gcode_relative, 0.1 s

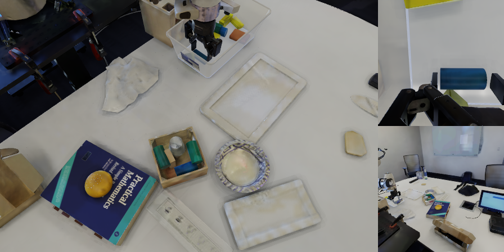R 442 340 28, -1 0 -100, 100 -1 -1, 71. Camera 825 -151 684, -30 33 -89, 74 67 0

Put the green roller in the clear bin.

G91 G1 X-0.1 Y-0.1 Z13.9 A0.0 B0.0 C0.0 S71.0
